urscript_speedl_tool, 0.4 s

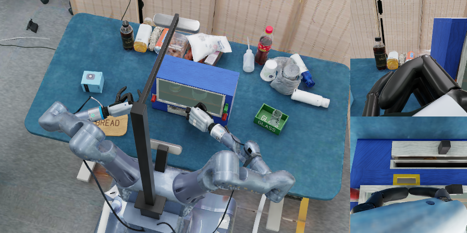R 122 1677 970, 23 64 74, -96 0 29, 0, tips 1 97 105, -13 105 139, -20 78 90, -37 80 83, -54 81 72. L -182 1607 1035, 29 9 95, 96 0 -30, 48, tips 1 90 129, 19 129 152, 19 79 82, 36 83 73, 54 83 67. Camera 1787, 0 87 49, 100 0 0

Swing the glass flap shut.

speedl(in_tool([-0.012, -0.001, 0.019, 0.01, -0.02, 0.01]), a=5) # right
rq_move(255) # right
set_thumb([0.000, 0.000, 0.000]) # right
set_index([0.000, 0.000, 0.000]) # right
set_middle([0.000, 0.000, 0.000]) # right
set_ring([0.000, 0.000, 0.000]) # right
set_little([0.000, 0.000, 0.000]) # right
speedl(in_tool([0.000, 0.000, 0.000, 0.00, 0.00, 0.00]), a=5) # left
rq_move(120) # left
set_thumb([0.000, 0.000, 0.000]) # left
set_index([0.000, 0.000, 0.000]) # left
set_middle([0.000, 0.000, 0.000]) # left
set_ring([0.000, 0.000, 0.000]) # left
set_little([0.000, 0.000, 0.000]) # left
